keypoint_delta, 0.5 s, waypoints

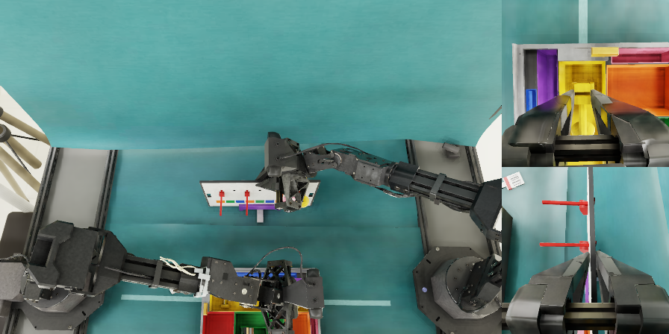R 5 840 354, -73 69 5, 2 -5 100, 5. L 80 966 117, 49 87 3, 0 4 -100, 15. Camera 1031, -2 91 42, 100 2 0

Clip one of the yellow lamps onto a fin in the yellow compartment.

R501503501504503503504504493 L499510500501499515500500485
